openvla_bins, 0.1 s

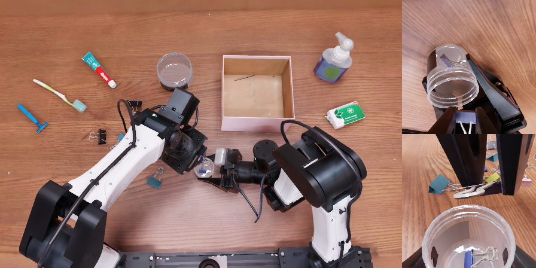R 12 93 898, -94 -3 34, 15 -93 34, 50. L -4 60 841, 42 33 85, 57 -82 4, 16. Camera 908, -1 -33 -94

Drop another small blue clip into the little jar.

128 128 128 128 128 128 125 128 128 129 128 128 129 30
